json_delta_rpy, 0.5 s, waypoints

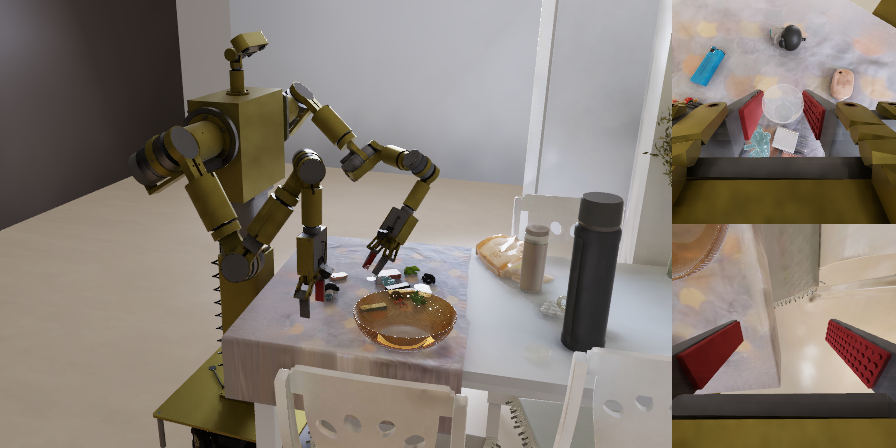R 409 -438 137, 0 -1 -100, -1 -100 1, 83. L 422 19 57, -38 -52 -77, -81 59 0, 42. Camera 939 -1744 871, -32 88 -34, 94 34 0

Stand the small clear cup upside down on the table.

{"right": {"position": {"x": -0.2, "y": 0.0, "z": -0.2}}, "left": {"position": {"x": -4.7, "y": 107.7, "z": 125.5}, "rotation": {"roll": 24.5, "pitch": -10.7, "yaw": 7.2}, "grip": 0.49}}
